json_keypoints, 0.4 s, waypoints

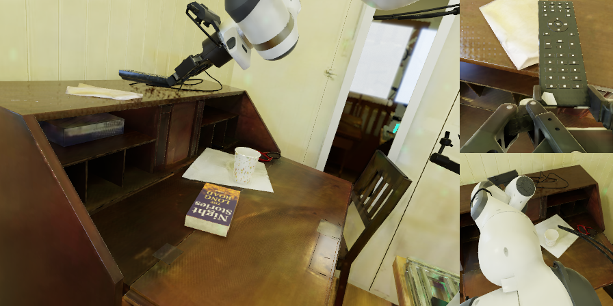R 775 -76 300, 71 14 -69, 18 -98 -2, 52. Camera 349 596 410, 31 -89 -34, -90 -39 19
{"arm": {"points": [690.0, -92.2, 383.3, 768.4, -40.2, 300.7, 781.0, -110.9, 299.3]}}

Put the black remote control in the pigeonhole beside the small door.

{"arm": {"points": [565.3, -212.0, 360.1, 648.3, -186.0, 275.9, 652.1, -217.6, 275.9]}}
